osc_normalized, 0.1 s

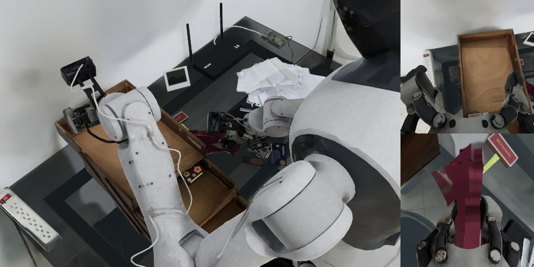R 438 -79 39, 66 32 -68, 62 -75 25, 39. L 558 243 358, 79 -12 -60, -16 -99 -1, 120. Camera -110 595 1137, 42 -47 -78, -74 -67 0

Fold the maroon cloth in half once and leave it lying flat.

[0.001, 0.001, 0.004, 0.000, 0.000, 0.000, 0.46, 0.000, 0.000, 0.000, 0.000, 0.000, 0.000, -1.00]
